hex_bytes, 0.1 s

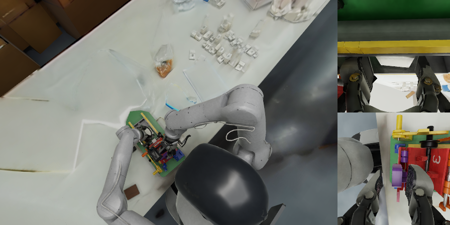R -16 974 69, -21 82 -54, -62 31 72, 35. L -132 1130 216, 32 91 25, -63 0 78, 61. Camera 1186, 0 95 30, 100 0 0

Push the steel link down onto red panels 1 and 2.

800800800800800800B3A80580177D8008008007DE
